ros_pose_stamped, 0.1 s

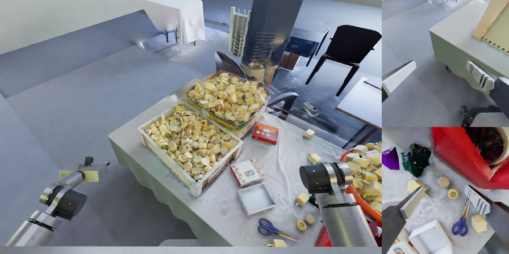R 304 -490 116, -5 -28 -96, -99 15 0, 63. L 508 429 119, 74 2 -67, 0 -100 -2, 78. Base. Camera 80 -1 853, 66 1 -75, 0 -100 -1
right_pose: {position: {x: 0.3036, y: -0.4903, z: 0.1162}, orientation: {x: 0.644, y: -0.752, z: 0.090, w: 0.108}}
right_gripper: {position: 0.0628}
left_pose: {position: {x: 0.5080, y: 0.4289, z: 0.1187}, orientation: {x: -0.914, y: 0.003, z: -0.406, w: 0.010}}
left_gripper: {position: 0.0775}
base: {forward: 0.0000, left: 0.0000, turn_left: 0.000}

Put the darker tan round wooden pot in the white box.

right_pose: {position: {x: 0.3034, y: -0.4903, z: 0.1020}, orientation: {x: 0.644, y: -0.752, z: 0.090, w: 0.108}}
right_gripper: {position: 0.0621}
left_pose: {position: {x: 0.5081, y: 0.4289, z: 0.1044}, orientation: {x: -0.914, y: 0.003, z: -0.407, w: 0.009}}
base: {forward: -0.0001, left: 0.0001, turn_left: 0.000}
